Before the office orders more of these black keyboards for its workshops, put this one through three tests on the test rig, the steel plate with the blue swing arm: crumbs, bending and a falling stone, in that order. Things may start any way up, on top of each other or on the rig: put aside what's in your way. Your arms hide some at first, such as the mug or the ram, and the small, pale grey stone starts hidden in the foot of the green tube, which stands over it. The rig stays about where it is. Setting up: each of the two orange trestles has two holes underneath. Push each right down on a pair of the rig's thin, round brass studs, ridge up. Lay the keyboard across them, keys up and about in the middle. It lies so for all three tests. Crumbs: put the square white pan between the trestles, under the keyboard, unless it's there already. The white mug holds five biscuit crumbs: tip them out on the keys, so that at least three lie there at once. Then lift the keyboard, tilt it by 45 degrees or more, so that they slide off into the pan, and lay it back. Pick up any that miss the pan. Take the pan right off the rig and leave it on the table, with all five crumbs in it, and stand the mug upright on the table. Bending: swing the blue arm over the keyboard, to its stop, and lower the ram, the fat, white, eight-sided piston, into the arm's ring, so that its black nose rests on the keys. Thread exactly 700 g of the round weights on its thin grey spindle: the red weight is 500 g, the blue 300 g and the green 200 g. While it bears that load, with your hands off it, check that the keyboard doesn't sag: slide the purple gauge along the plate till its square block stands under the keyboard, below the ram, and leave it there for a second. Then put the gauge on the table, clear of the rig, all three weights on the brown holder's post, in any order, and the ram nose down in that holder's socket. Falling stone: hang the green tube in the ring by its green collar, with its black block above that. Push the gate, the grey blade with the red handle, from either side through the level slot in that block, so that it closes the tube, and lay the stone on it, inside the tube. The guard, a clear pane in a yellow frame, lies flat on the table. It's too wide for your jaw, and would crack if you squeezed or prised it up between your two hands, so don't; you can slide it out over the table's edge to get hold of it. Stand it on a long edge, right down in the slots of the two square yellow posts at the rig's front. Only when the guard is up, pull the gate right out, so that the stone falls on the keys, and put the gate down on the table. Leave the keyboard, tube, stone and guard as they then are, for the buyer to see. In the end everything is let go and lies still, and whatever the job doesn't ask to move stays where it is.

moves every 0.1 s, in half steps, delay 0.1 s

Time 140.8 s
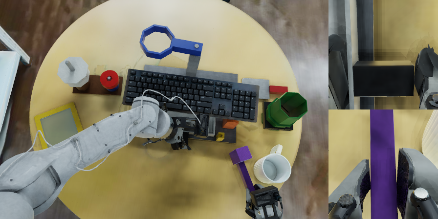C572 R570716257478558579596500527022e626626166 L524724294557582494489500401053e426649254

L495488444
L498486436
L497484432
L496482432
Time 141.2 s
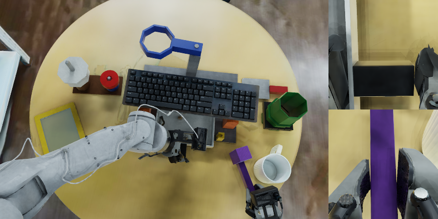C572 R570716257478558579596500527022e626626166 L522722282557582494489500401053e419651250

L495478430
L497472430
L497468430
L497466430
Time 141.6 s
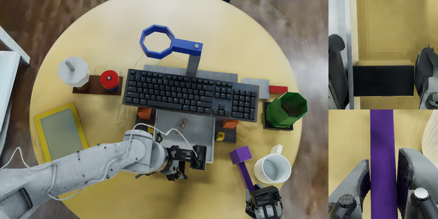C572 R570716257478558579596500527022e626626166 L521718268557582494489500401053e412652245

L495466430
L500476458
L487474465
L470466461
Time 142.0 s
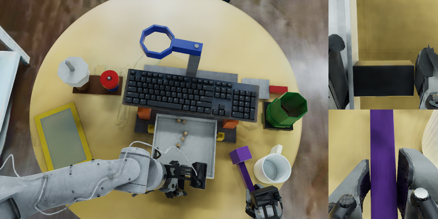C572 R570716257478558579596500527022e626626166 L520714259557582493489500401053e408652242

L472466460
L465468467
L453468470
L443466469
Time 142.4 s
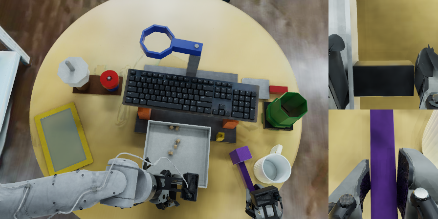C572 R570716257478558579596500527022e626626166 L510708250557582494489500401053e398648238

L443486467
L443508467
L440520466
L447530467
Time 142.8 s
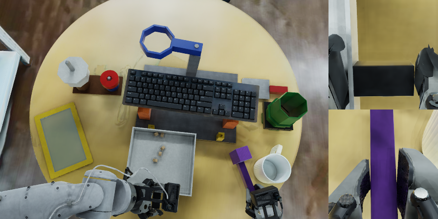C572 R570716257478558579596500527022e626626166 L499709244558581494489500401053e388641232

L455536472
L463536475
L470528483
L481518490
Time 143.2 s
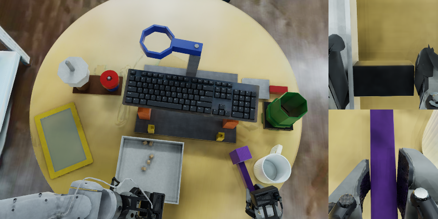C572 R570716257478558579596500527022e626626166 L491716239558581494489500401053e383637227

L489516495
L494516497
L494516497
L496514496
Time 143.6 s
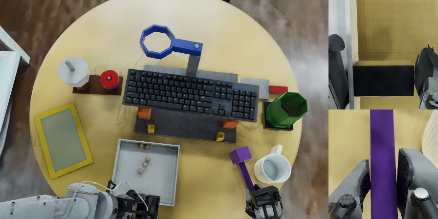C572 R570716257478558579596500527022e626626166 L489719238558582494489500401053e382637226

L496512498
L496510500
L498510500
L498510498
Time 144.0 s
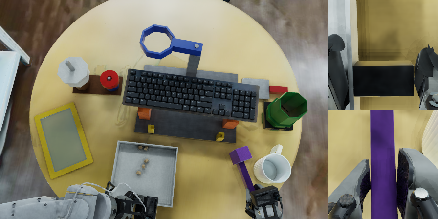C572 R570716257478558579596500527022e626626166 L487722237557582494489500401053e382637225

L500504500
hold
L504496504
L504496504
